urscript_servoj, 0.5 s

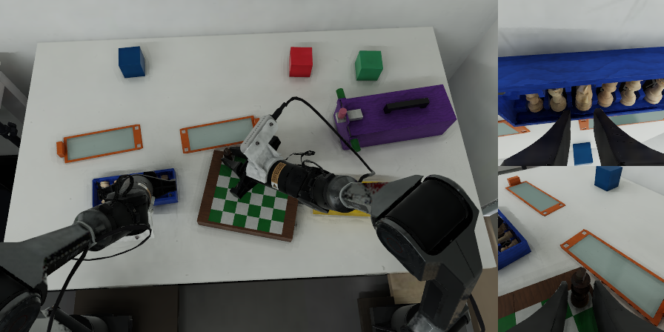R joints 37 112 -45 -24 -36 12, 335 28 59, 52 69 -50, 80 -60 0, 21. L joints -33 92 -33 63 26 86, 295 215 43, 53 15 -83, -10 99 11, 20. Camera 0 -1 853, 37 -1 -93, -3 -100 0
servoj([0.6513, 1.9553, -0.7913, -0.4258, -0.6229, 0.2132]) # right
rq_move(194) # right
servoj([-0.5787, 1.6002, -0.5691, 1.0909, 0.4564, 1.5065]) # left
rq_move(198) # left

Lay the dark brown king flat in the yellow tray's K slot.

servoj([0.6518, 1.9553, -0.7903, -0.4189, -0.6229, 0.2106]) # right
rq_move(192) # right
servoj([-0.5778, 1.5329, -0.5467, 1.0791, 0.4549, 1.5166]) # left
rq_move(200) # left
